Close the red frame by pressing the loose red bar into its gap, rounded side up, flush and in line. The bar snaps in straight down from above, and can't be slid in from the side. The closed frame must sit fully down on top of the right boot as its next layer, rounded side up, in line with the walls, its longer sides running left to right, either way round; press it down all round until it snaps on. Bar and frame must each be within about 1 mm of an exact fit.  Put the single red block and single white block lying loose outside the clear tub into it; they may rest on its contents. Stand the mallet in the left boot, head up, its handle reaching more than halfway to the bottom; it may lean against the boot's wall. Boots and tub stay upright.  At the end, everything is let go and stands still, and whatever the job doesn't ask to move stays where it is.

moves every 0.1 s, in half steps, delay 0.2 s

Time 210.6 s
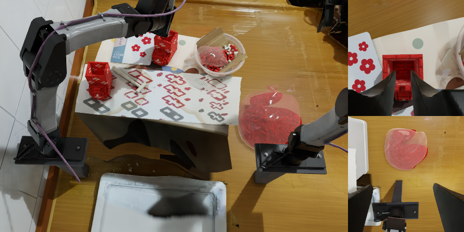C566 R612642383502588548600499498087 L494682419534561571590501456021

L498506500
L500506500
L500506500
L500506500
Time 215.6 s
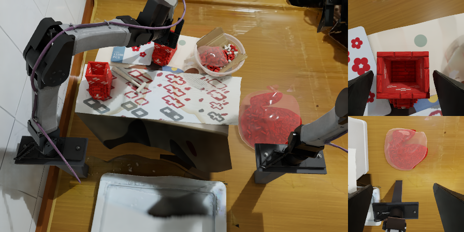C566 R612642383502588548600499498087 L494693419534561572590500457086

L498500502500500500472
L498500502500500500472
L498500502500500500483
L498500500500500502489
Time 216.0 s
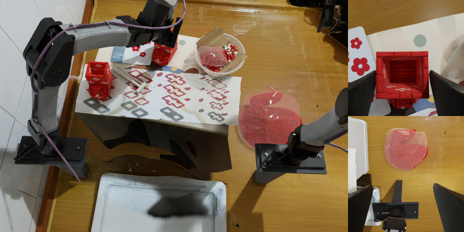C566 R612642383502588548600499498087 L494693419534561572590500457072

L498500502500500500489
L500500500500500500489
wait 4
L513488506502492498490
L528476513505484497490
L538476513505476497490
L543476511505468497490
L544480503505466497490
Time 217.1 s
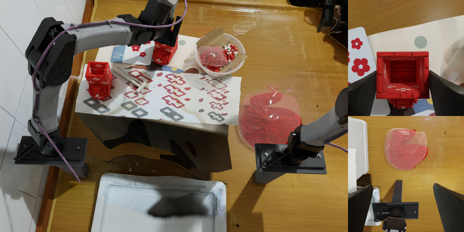C566 R612642383502588548600499498087 L495693421532561572592501460070

L544482503505466495490
L532482503507474493490
L528486503507474493490
L524486500505476497490
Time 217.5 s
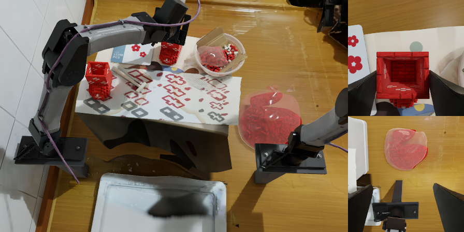C566 R612642383502588548600499498087 L500693421520562576596502472070

L526488500505476497490
L526490500505478497490
L525494498505478497490
L525498496505478497490
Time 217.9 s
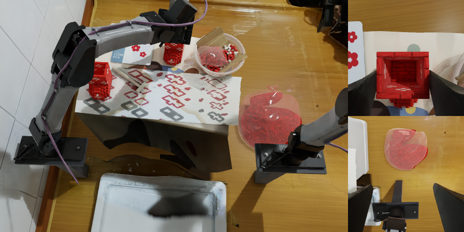C566 R612642383502588548600499498087 L502693421512562577598503483070

L521500495505480497490
L519498495505486497490
L515500496505492497490
L513500496505496497490
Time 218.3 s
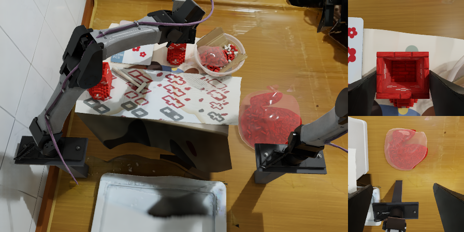C566 R612642383502588548600499498087 L504693421505562579600503492070

L513500494
L511500494
L511500496
L511500496
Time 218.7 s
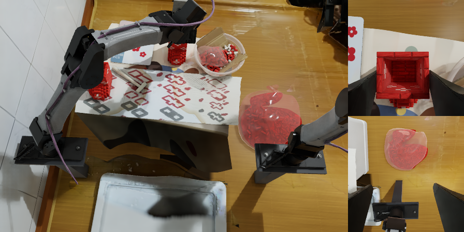C566 R612642383502588548600499498087 L504693421503561579600502494070

L511500498
L509500497
L507500497
L505500497
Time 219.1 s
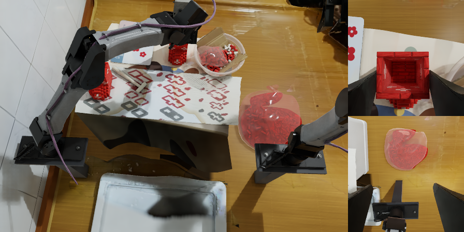C566 R612642383502588548600499498087 L505693421502560580600502495070

L505500497
hold
hold
hold
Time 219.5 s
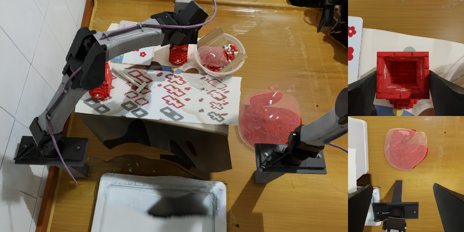C566 R612642383502588548600499498087 L506693421503560580600502495070

L502494498498500500518
L504488499498500500518
L504486501500500500513
L497476506
L493452503504496499500
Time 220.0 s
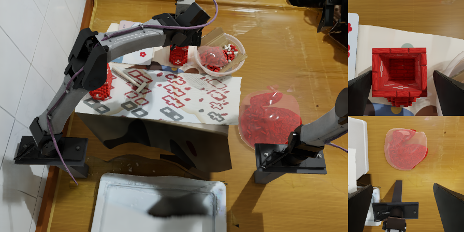C566 R612642383502588548600499498087 L507695419503562579600502494086

L495432495504496499500
L497412493507496497500
L495406491509496495500
L492418499509494495500
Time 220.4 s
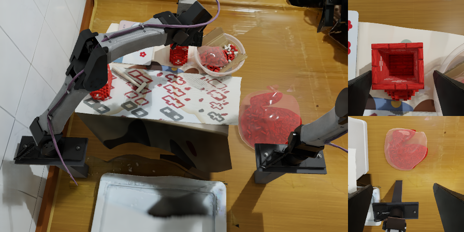C566 R612642383502588548600499498087 L508692417503563577600504493087

L487428502509494495500
L462434508509494497500
L434442507506494501500
L407440508506494503500
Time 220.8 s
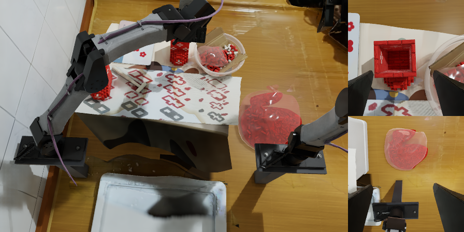C566 R612642383502588548600499498087 L509684414505563578600502492087

L394424516509496497500
L382420528509496497500
L375434529504504501500
L380454526499514504500
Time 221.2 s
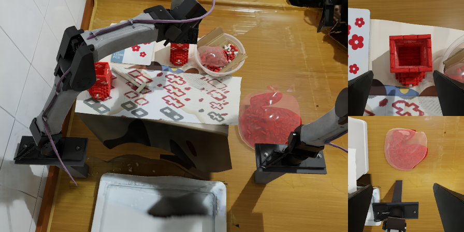C566 R612642383502588548600499498087 L499682414505563577600502493087

L385468521495522505500
L417470512497520506500
L423480511497524506500
L421490513495528505500
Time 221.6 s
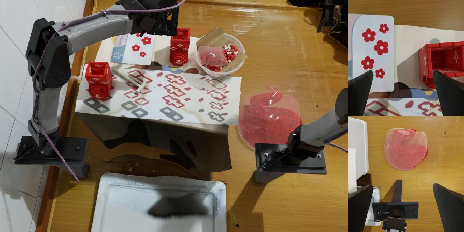C566 R612642383502588548600499498087 L483681419509566574599502487087

L404502514493532507500
L403510520493534505500
L414520516493538505500
L427528510493540505500
